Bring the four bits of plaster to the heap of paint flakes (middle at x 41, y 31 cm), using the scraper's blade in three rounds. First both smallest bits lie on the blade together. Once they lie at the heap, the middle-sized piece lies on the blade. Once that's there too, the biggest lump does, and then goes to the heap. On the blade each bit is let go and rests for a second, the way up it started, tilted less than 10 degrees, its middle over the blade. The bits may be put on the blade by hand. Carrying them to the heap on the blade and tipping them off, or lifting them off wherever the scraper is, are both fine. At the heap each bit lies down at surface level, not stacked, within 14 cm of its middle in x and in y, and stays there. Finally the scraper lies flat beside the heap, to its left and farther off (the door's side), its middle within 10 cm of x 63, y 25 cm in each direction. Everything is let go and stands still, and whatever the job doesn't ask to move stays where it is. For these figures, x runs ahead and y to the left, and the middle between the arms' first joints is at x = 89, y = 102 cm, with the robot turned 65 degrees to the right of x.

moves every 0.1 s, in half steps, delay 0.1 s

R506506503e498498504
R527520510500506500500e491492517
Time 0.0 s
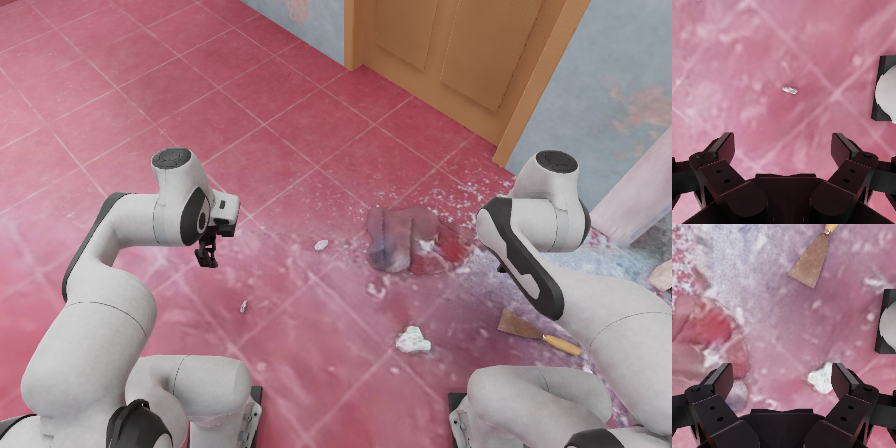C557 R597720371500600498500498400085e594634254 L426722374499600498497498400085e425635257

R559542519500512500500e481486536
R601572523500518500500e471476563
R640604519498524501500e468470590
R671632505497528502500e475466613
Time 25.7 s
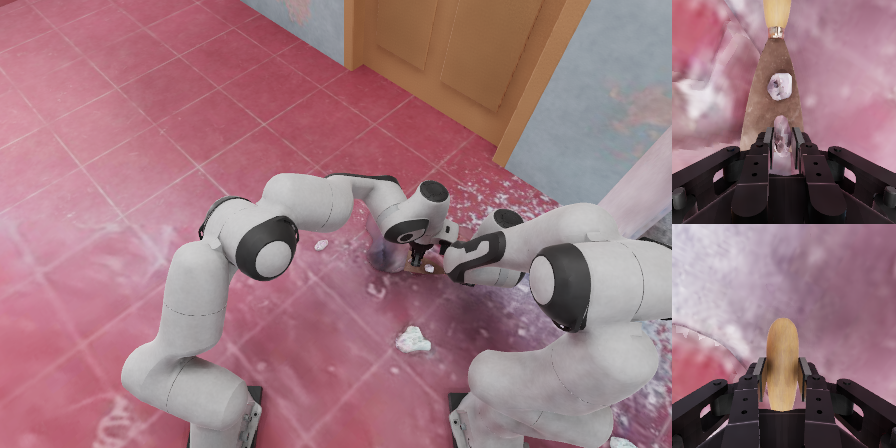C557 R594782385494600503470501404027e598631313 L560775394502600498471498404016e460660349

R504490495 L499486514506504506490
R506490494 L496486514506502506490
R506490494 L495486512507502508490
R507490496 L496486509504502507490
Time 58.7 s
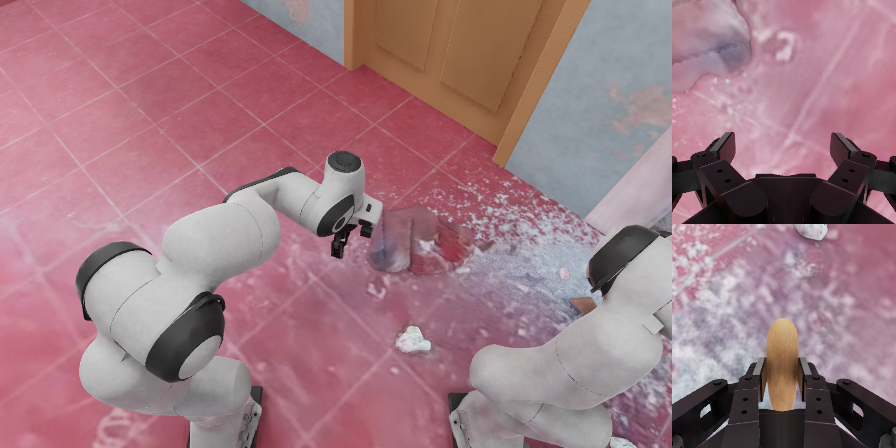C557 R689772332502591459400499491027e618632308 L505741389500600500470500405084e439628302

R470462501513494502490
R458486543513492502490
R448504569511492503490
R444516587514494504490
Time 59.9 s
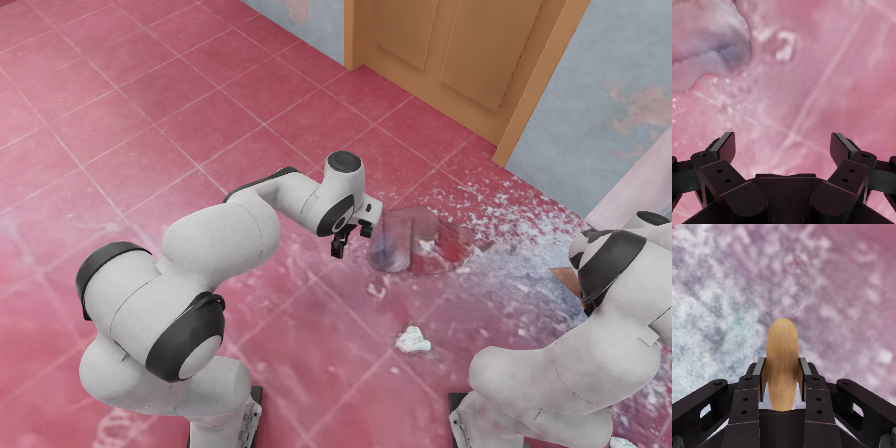C557 R676770354501596473401498488027e614631308 L505741390500600500470500405084e439628302

R481520575511500498490
R480520578511498498490
R478522582513498499490
R474524591515500498490
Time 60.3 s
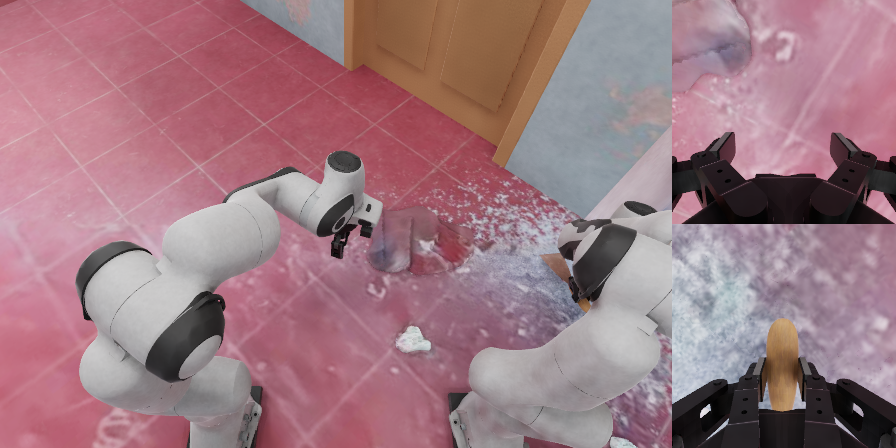C557 R672773367500598478401497488027e614633313 L505741389500600500470500405084e439628302

R479520576512500497490
R479520579511500498490
R479522584512500500490
R475522593513500499490
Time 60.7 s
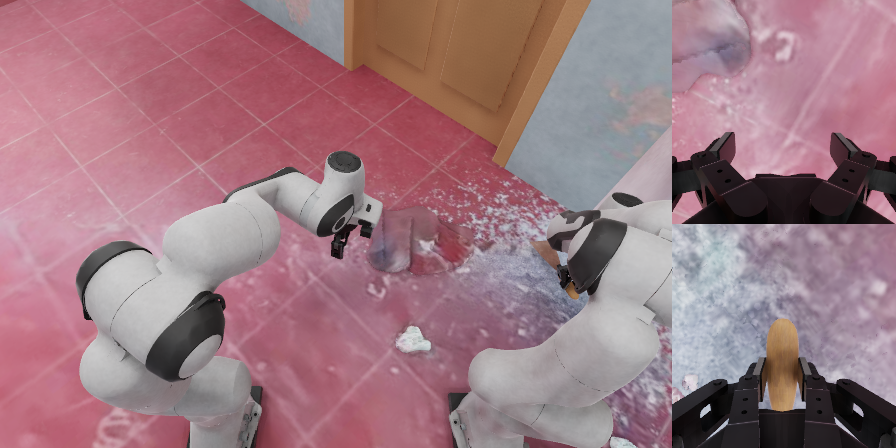C557 R667775378499599483401497488027e615634317 L505741389500600500470500405084e439628302

R482520577512498497490
R479522579512498497490
R479524584513500499490
R475526593513500499490
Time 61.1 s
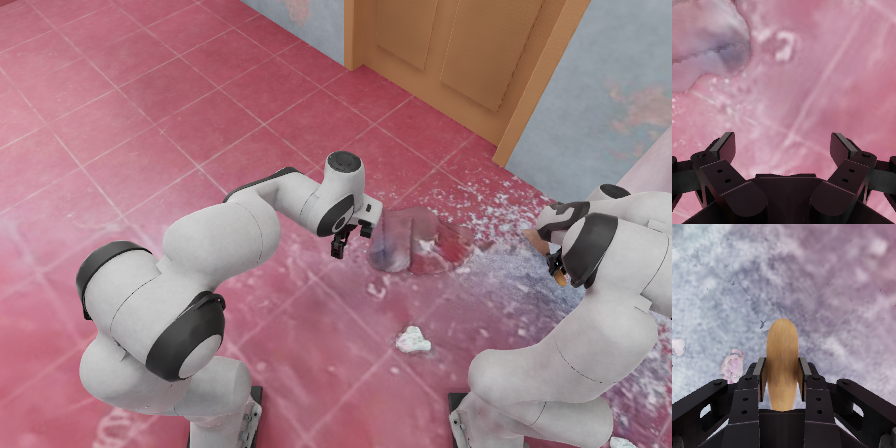C557 R663777388499599487401498488027e615636322 L505741389500600500470500405084e439628302

R482522577511500498490
R482530577512500497490
R481538580513500499490
R478546586515500498490
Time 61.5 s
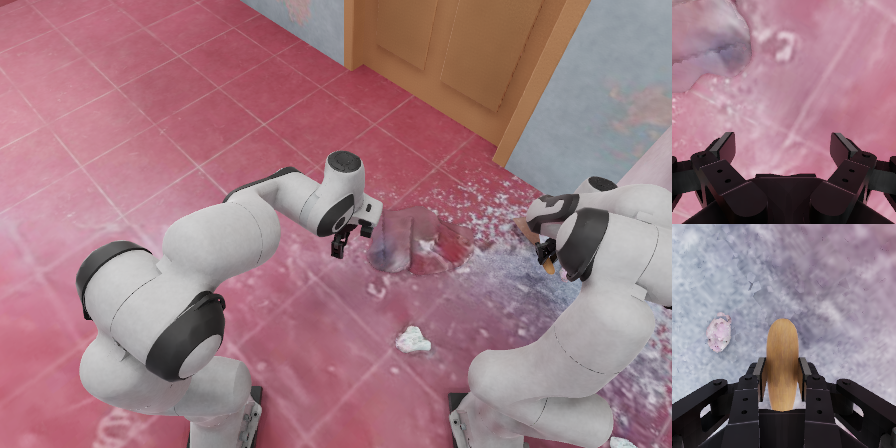C557 R659780400499600493401498488027e616640328 L505741390500600500470500405084e439628302

R485540571511500498490
R489556562512500497490
R493570552513500499490
R499566538511500498490
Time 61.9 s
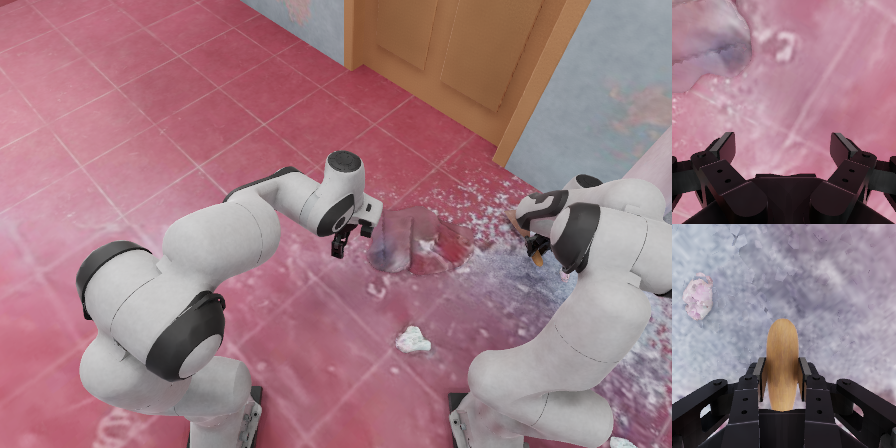C557 R656786408498600498401498488027e617644334 L505741390500600500470500405084e439628302

R502558524508500498490
R507536517506500499490
R508518514505500497490
R507506512505498497540
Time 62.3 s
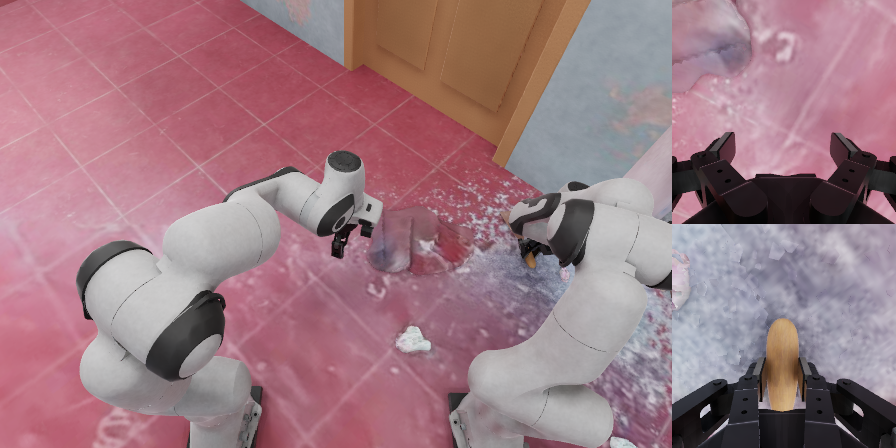C557 R655793410498600499401498489027e619648338 L505741390500600500470500405084e439628302

R506506510505498497540
R507506508505498497540
R507506508505498497532
R506506506503498498523
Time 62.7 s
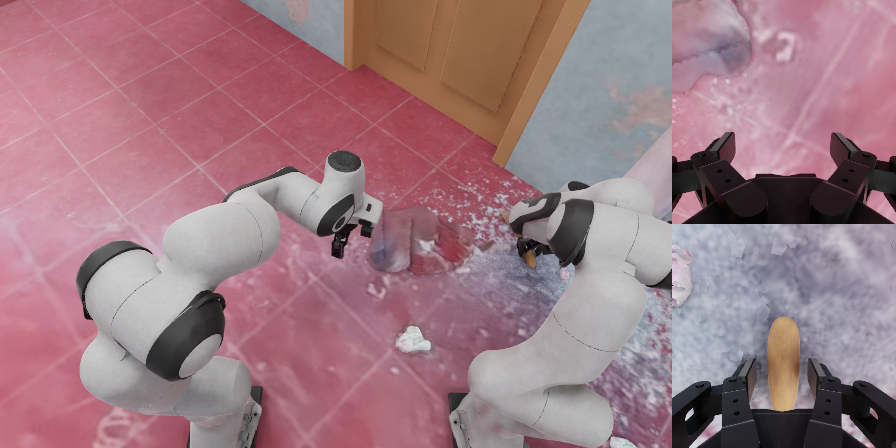C557 R655793411499600500401499489055e619648338 L505741390500600500470500405084e439628302

R504504502502498499513
hold
hold
hold
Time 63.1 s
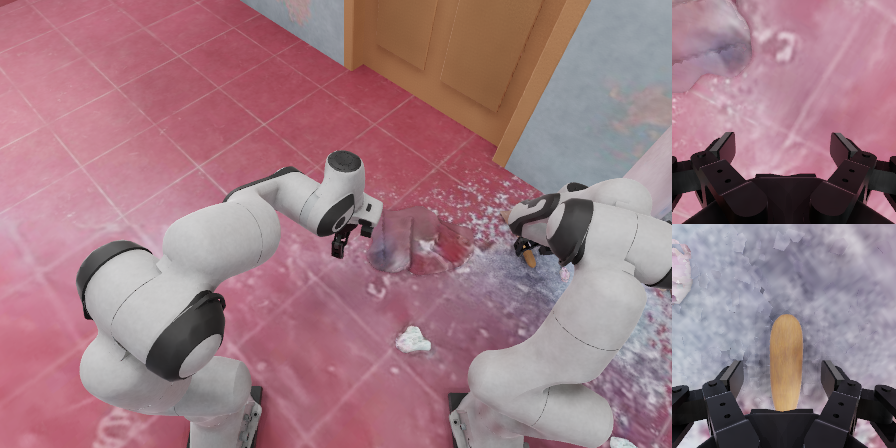C557 R656794411499600501401499488068e619649339 L505741390500600500470500405084e439628302

hold
hold
hold
hold
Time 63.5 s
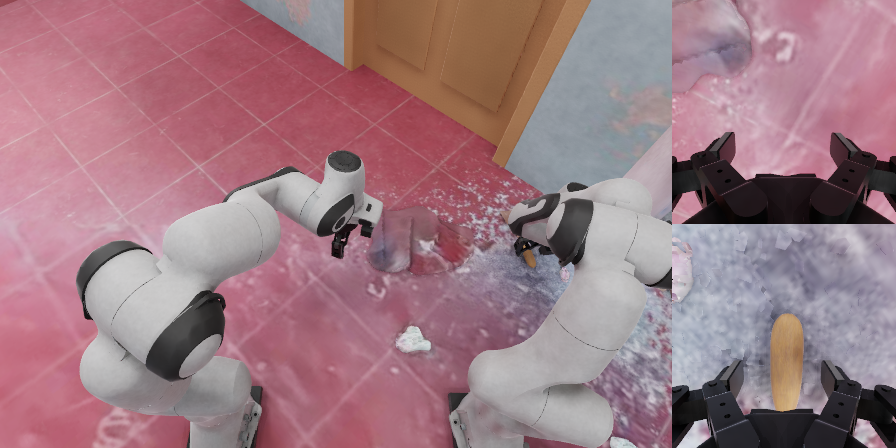C557 R656794412499600501401499488068e619648338 L505741390500600500470500405084e439628302

hold
R499482498
R499464498
R499444498
R497430495
R496428489
R494434485
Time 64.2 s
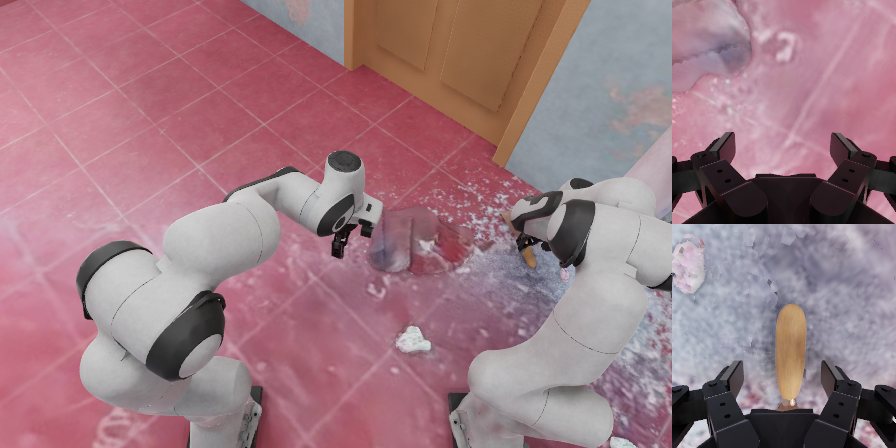C557 R657787414500600503401500488068e618646336 L505741390500600500470500405084e439628302

R494444481
R493456479
R492464477
R492470474
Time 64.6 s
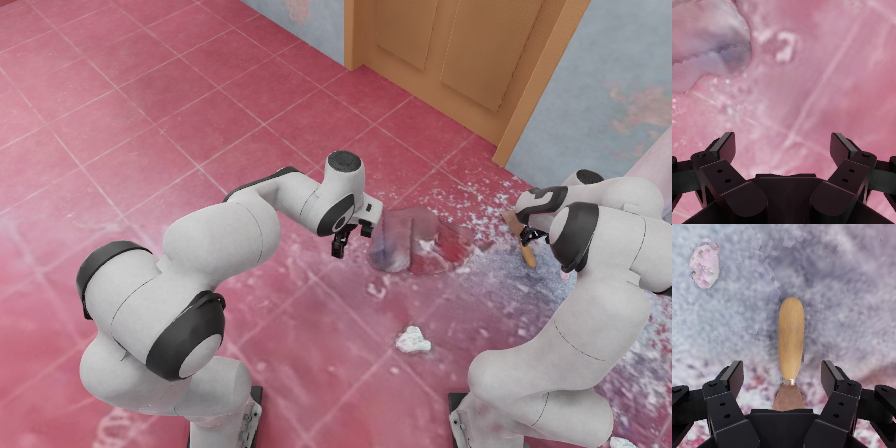C557 R657781414500600503401500488068e617643333 L505741390500600500470500405084e439628302

R492470474
R492470474
R492470474
R491476475
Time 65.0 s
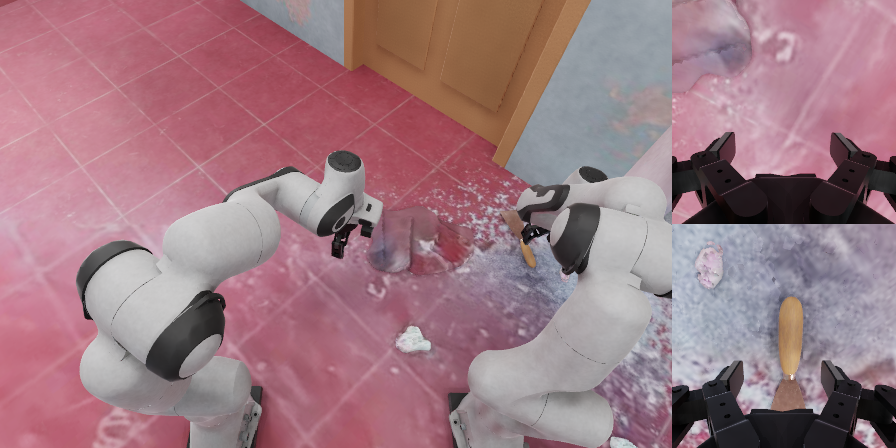C557 R657778414499600503401500488068e616642332 L505741390500600500470500405084e439628302

R491482475
R491486475
R492490474
R492490474
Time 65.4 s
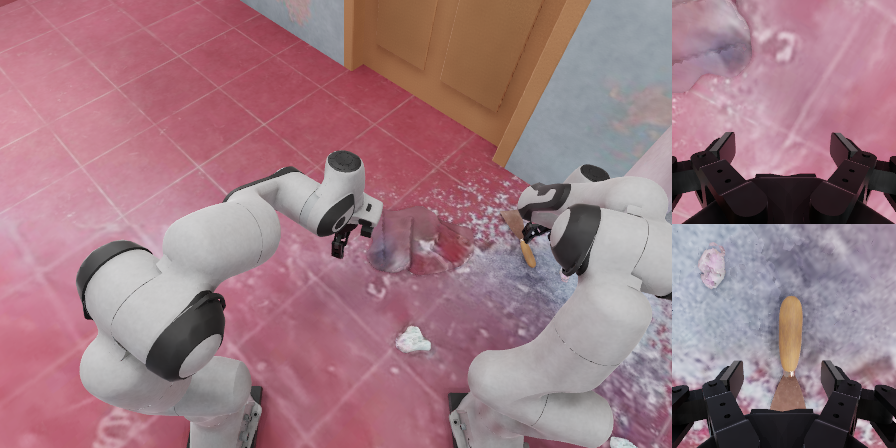C557 R657777414499600503401499488068e616642331 L505741390500600500470500405084e439628302

R493490479
R495490484
R497494490
R498498497
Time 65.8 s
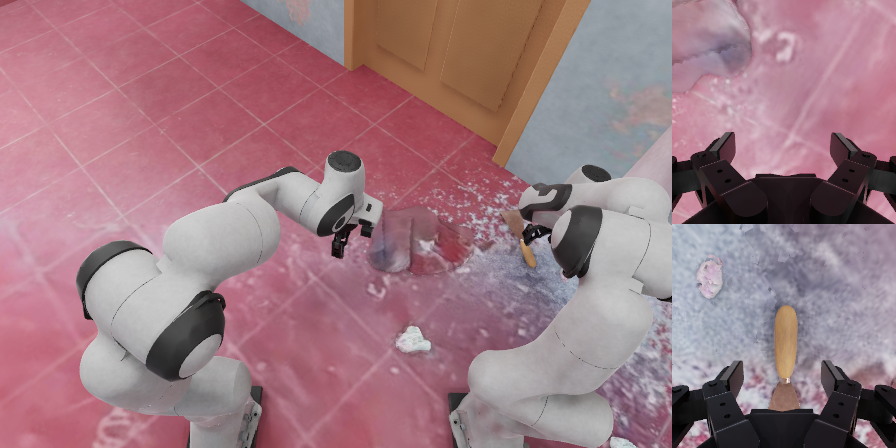C557 R656776411498600501401499488068e615641329 L505741390500600500470500405084e439628302

hold
hold
R499504503
R500504504
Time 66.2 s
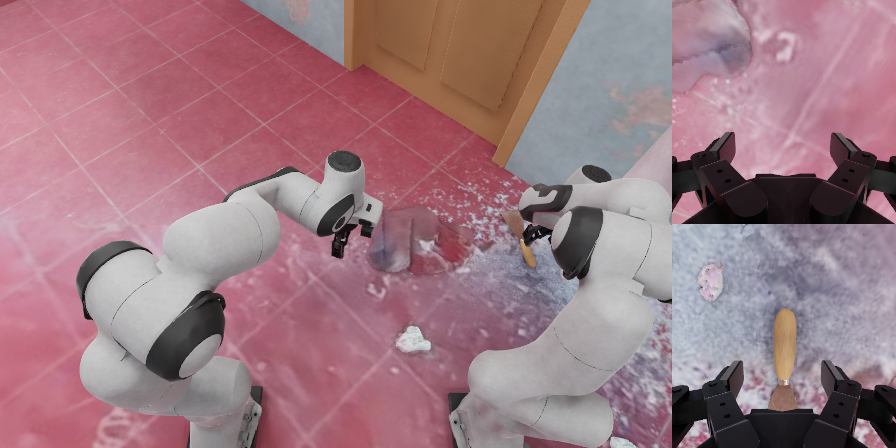C557 R656776411499600501401499487068e615640329 L505741390500600500470500405084e439628302

R500502504
R502502503
R502502503
R502502503
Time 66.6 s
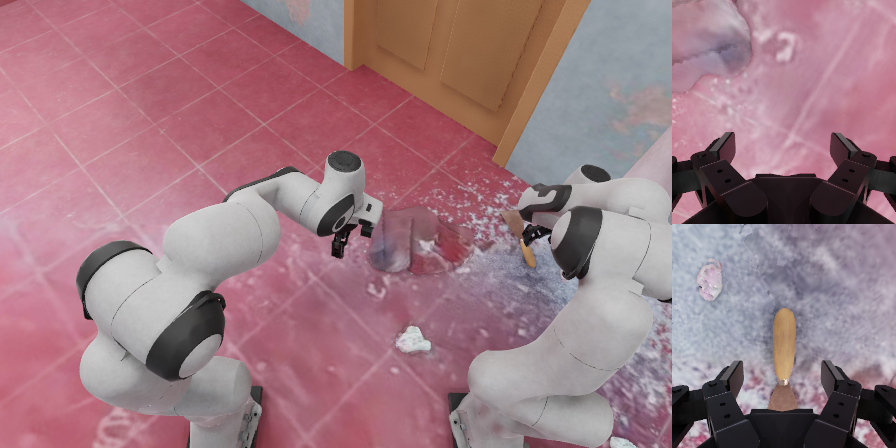C557 R656776411499600501401499488068e615640329 L505741390500600500470500405084e439628302

R502502503
R510504497500502500500e504502500
R529506479500510500500e511500496
R561510449500524500500e522498485
R594516411500538500500e534494471
R624518371500550500500e544490456
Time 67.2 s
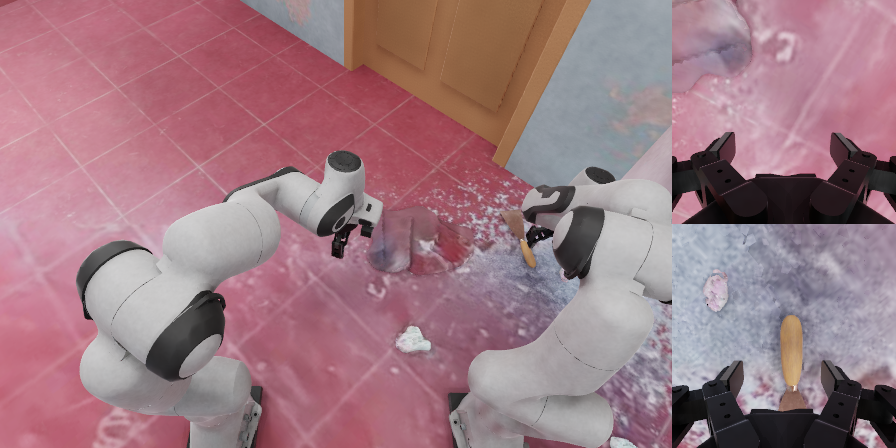C557 R662777406499600500400499497068e617640327 L505741390500600500470500405084e439628302

R642520333502562499500e548486440
R646518301503572498500e548482424
R635516273505582497500e541476412
R614514250505588497500e533474400
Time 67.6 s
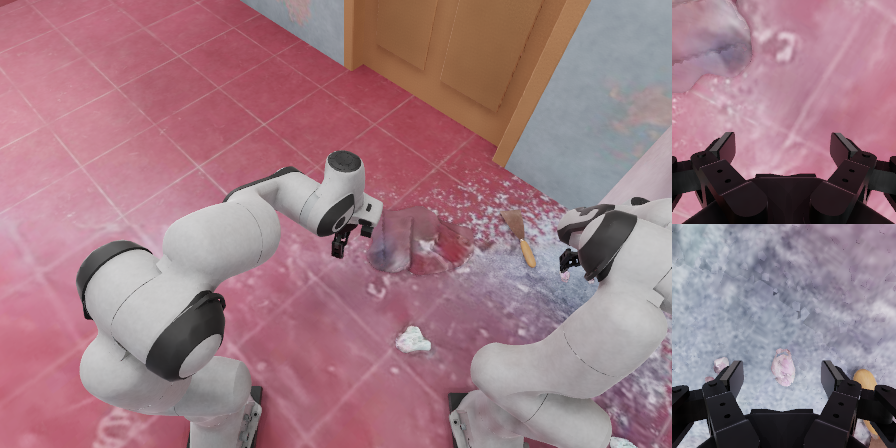C557 R685781378498600498405499532068e625639319 L505741390500600500470500405084e439628302

R589512234504594495500e523472395
R559510226504596495500e510472393
R530510227504598495500e498472393
R500508235503596494500e487472397
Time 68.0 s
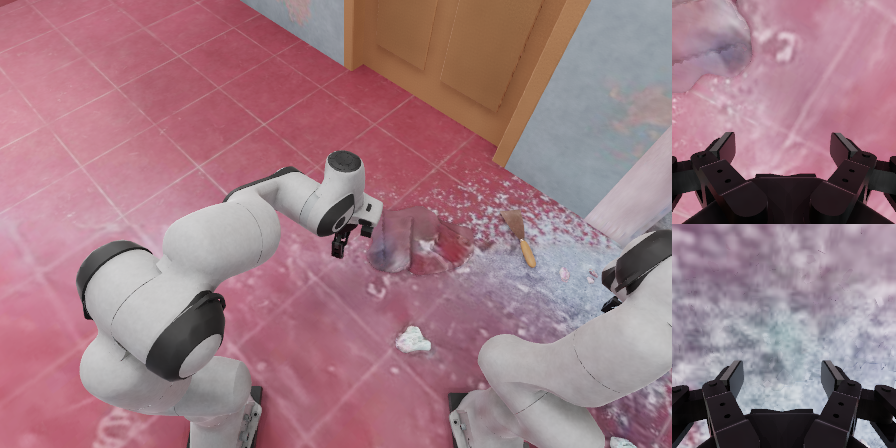C557 R700785335497600499433499574068e631637305 L505741390500600500470500405084e439628302

R474506250503594494500e476474403
R450504273503590494500e466476413
R436502299503584494500e461478423
R427500330500578493500e456480435
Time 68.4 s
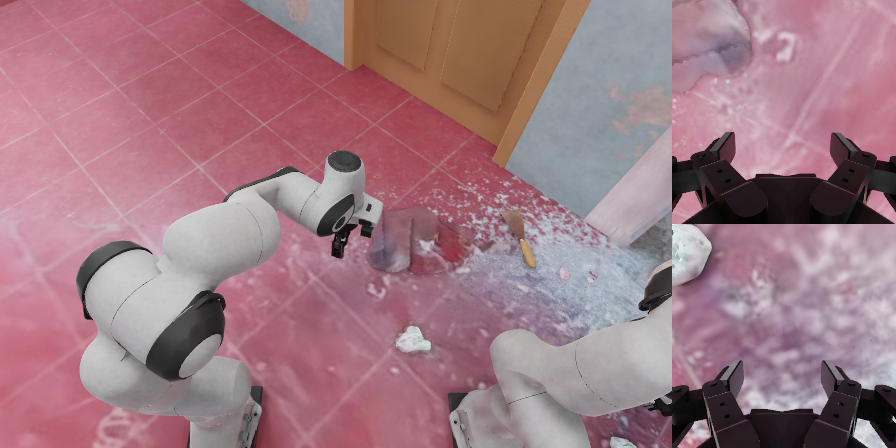C557 R695789296497600500475500597068e630634292 L505741390500600500470500405084e439628302

R426498360500570493500e456482447
R431494392500558493500e457484458
R444492423500544493500e461486469
R462490455500530493500e467488482
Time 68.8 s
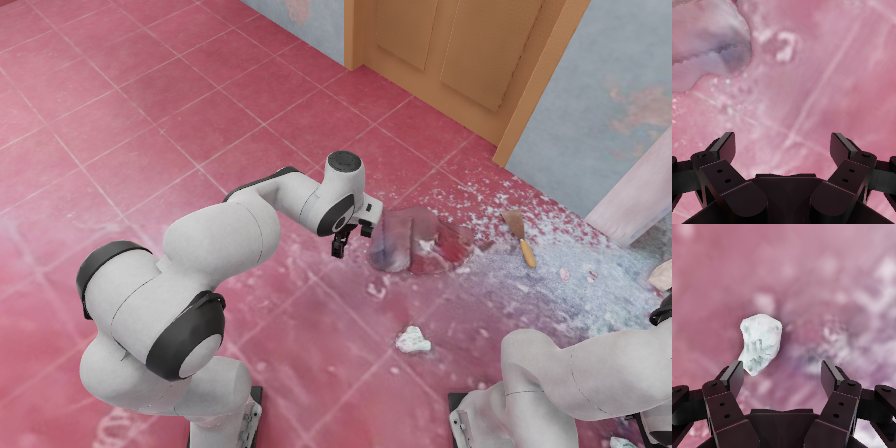C557 R686790276497600500505500600068e627633285 L505741390500600500470500405084e439628302

R482490480500516493500e475492493
R495490496500508493500
R501490502500504493500
R502490503500502493500
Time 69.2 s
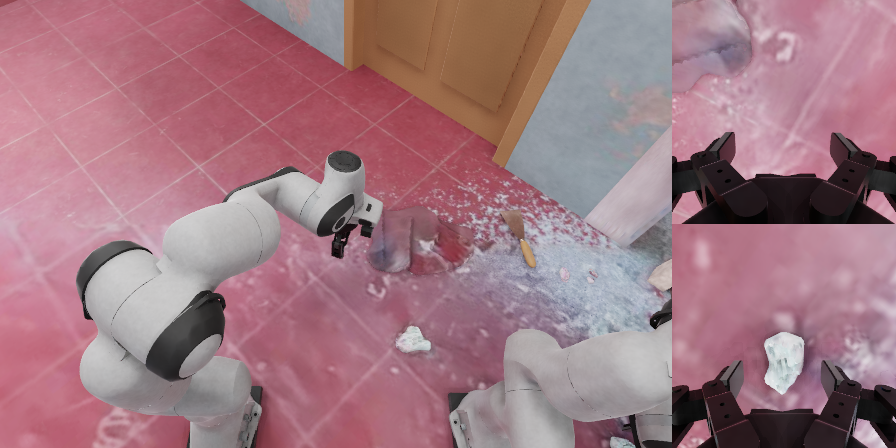C557 R682790272497600500514500599068e625632283 L505741390500600500470500405084e439628302

R502492503500502493500
R501492502500502493500
R498492501
R499494498
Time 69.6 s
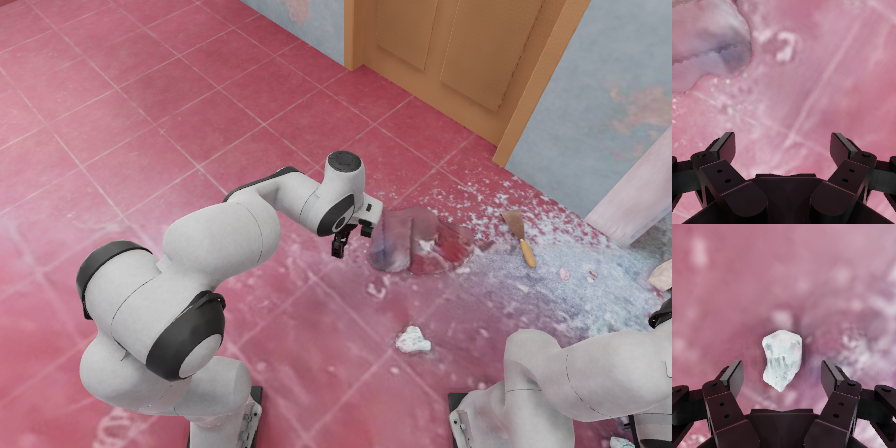C557 R682789272500600500514500599068e624632283 L505741390500600500470500405084e439628302

R499496498
hold
hold
hold
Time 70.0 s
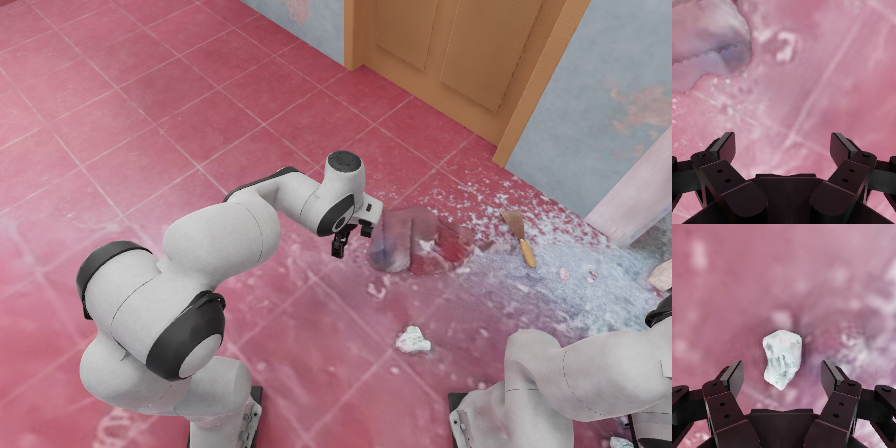C557 R682788272501600500516500599068e623631283 L505741390500600500470500405084e439628302

hold
R502518499500500500500
R504536500500502500500
R504544500499504503500
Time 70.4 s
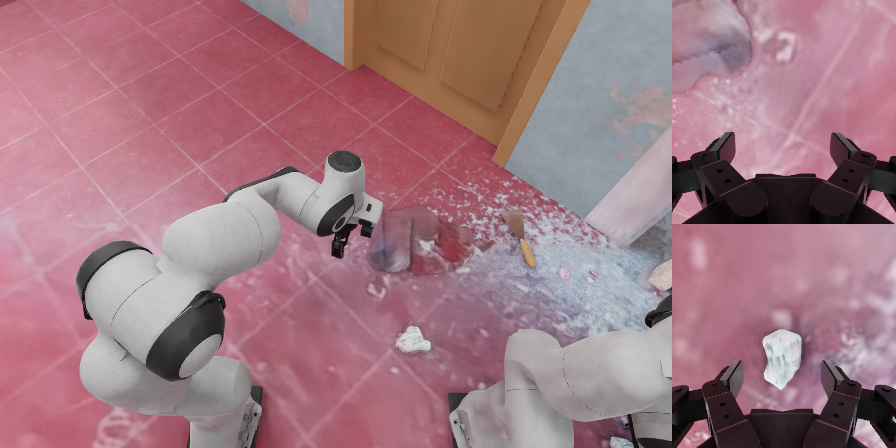C557 R682789272502600500516499599068e624632283 L505741390500600500470500405084e439628302

R503550501499506503500
R504542500500506504500
R509534499499506503500
R513524499
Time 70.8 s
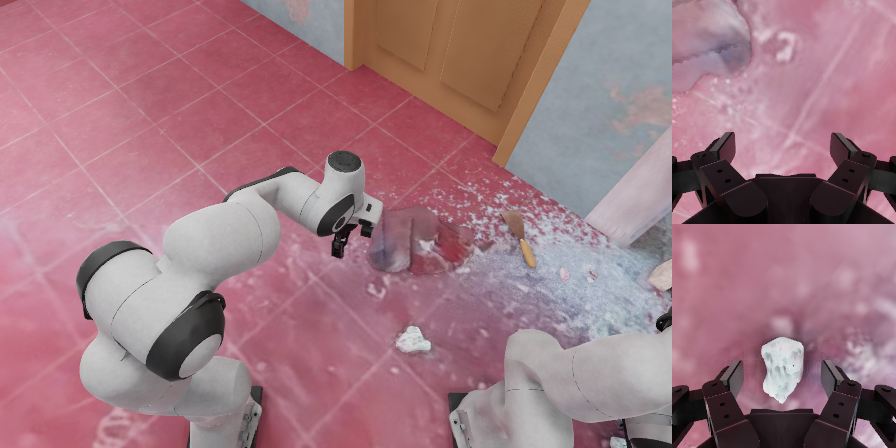C557 R681793272501600500516499599068e628633282 L505741390500600500470500405084e439628302

R515516498
R513514499
R513512499
R512512500501502502460
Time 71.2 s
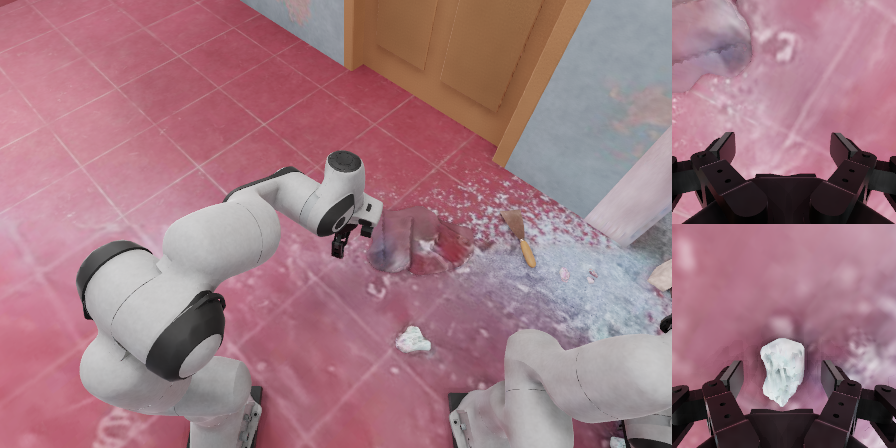C557 R682794272501600500518500598068e630634282 L505741390500600500470500405084e439628302

R507510500501502502460
R504508500501500502460
R501504502500500500460
R498500501500500500460
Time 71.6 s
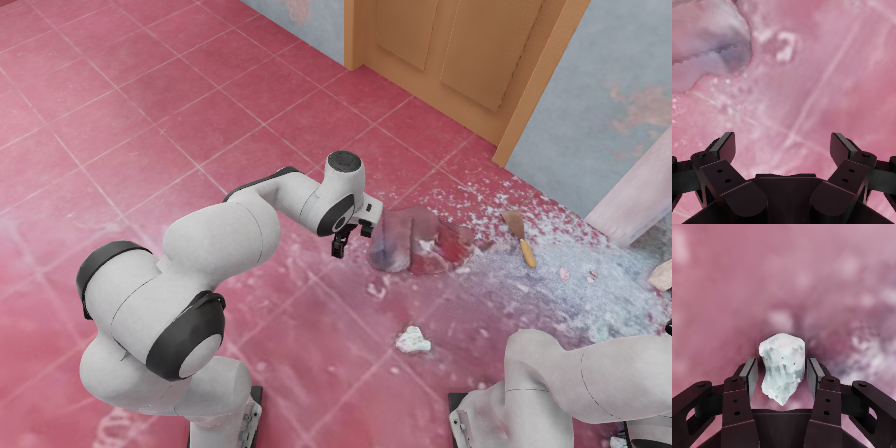C557 R683795272500600500518500598041e632635282 L505741390500600500470500405084e439628302

R497498502500500500463
R497498502500500500463
R497498502500500500463
R497498502
